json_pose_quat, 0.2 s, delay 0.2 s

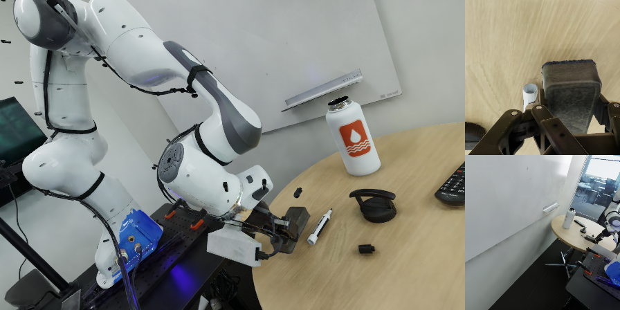R 393 210 49, -3 40 -91, -100 -7 0, 48. Camera 770 -69 430, -79 55 -28, 61 63 -48
{"arm": {"position": [0.393, 0.210, 0.049], "rotation": [0.140, -0.717, 0.666, 0.152], "gripper": 0.048}}

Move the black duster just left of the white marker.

{"arm": {"position": [0.387, 0.206, 0.035], "rotation": [0.139, -0.716, 0.667, 0.152], "gripper": 0.008}}
